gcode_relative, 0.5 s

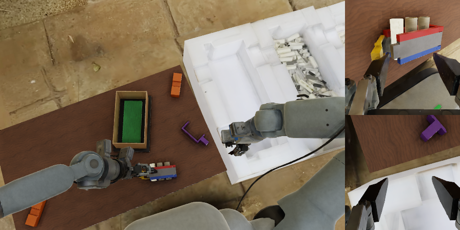R 289 -279 256, 5 25 -97, 99 -17 0, 58. L 279 27 245, -10 -54 -83, -14 -82 55, 56. Camera 98 -5 1447, 29 -9 -95, -29 -96 0

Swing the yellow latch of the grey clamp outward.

T1 G91 G1 X0.0 Y0.0 Z0.0 A0.0 B0.0 C0.0 S57.7
T2 G91 G1 X-1.8 Y-7.7 Z-8.3 A0.3 B0.0 C0.3 S55.5
